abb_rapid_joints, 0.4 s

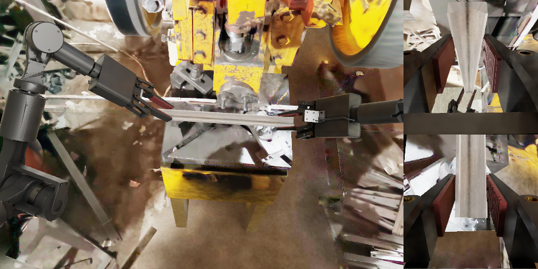R joints -88 51 102 -116 72 70 -59, 515 -206 118, 36 55 -75, 90 0 43, 30. L joints 36 99 -109 -76 -38 103 -123, 517 116 131, 0 -70 -71, 100 0 0, 28. Camera -16 -18 935, 50 4 -86, 7 -100 0
T_ROB_R: MoveAbsJ [-88.0,51.1,102.1,-115.8,72.1,70.4,-59.2], vmax, fine, tool0;
T_ROB_R: g_MoveTo 29.9;
T_ROB_L: MoveAbsJ [36.4,99.0,-109.4,-76.4,-38.5,103.2,-122.7], vmax, fine, tool0;
T_ROB_L: g_MoveTo 27.9;

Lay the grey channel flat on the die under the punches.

T_ROB_R: MoveAbsJ [-87.7,50.1,102.5,-112.6,73.5,70.4,-61.6], vmax, fine, tool0;
T_ROB_R: g_MoveTo 0.0;
T_ROB_L: MoveAbsJ [35.0,98.4,-108.2,-70.8,-39.4,98.7,-121.1], vmax, fine, tool0;
T_ROB_L: g_MoveTo 0.5;
